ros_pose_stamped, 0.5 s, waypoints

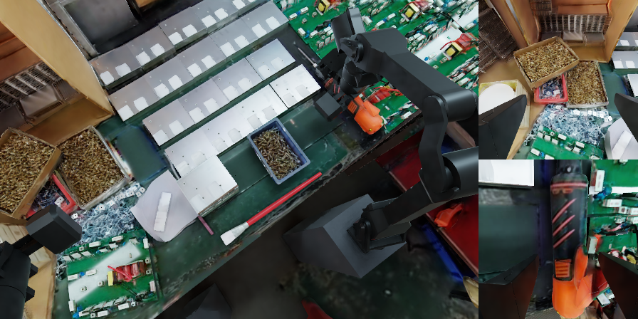R 288 -424 62, 0 -27 -96, 7 -96 27, 59. L 355 267 272, 75 2 -66, 2 -100 -1, 86. Camera 145 -3 747, 22 -15 -96, -56 -83 0
right_pose: {position: {x: 0.2875, y: -0.4243, z: 0.0619}, orientation: {x: 0.990, y: 0.033, z: -0.006, w: 0.138}}
right_gripper: {position: 0.0592}
left_pose: {position: {x: 0.3549, y: 0.2673, z: 0.2720}, orientation: {x: -0.912, y: -0.007, z: -0.411, w: 0.007}}
left_gripper: {position: 0.0860}

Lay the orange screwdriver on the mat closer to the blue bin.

right_pose: {position: {x: 0.2890, y: -0.4353, z: 0.0282}, orientation: {x: 0.987, y: 0.015, z: -0.009, w: 0.158}}
left_pose: {position: {x: 0.3550, y: 0.2673, z: 0.2722}, orientation: {x: -0.912, y: -0.007, z: -0.411, w: 0.007}}
